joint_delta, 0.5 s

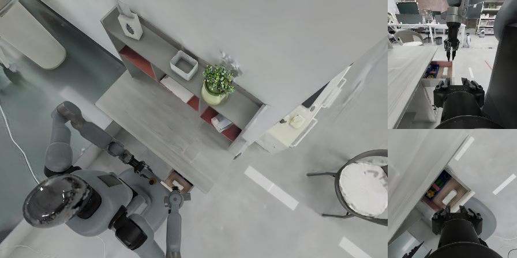R joints -90 38 7 122 124 -5 67, 206 -230 -24, 8 15 -99, -75 -64 -16, 31. L joints 22 -39 86 -104 -32 -11 3, 182 -43 7, 0 -87 -49, -100 0 1, 40. Camera 288 -314 1611, 20 15 -97, 62 -79 0

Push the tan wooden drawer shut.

R451449310562082418428499 L500500500500500500500501
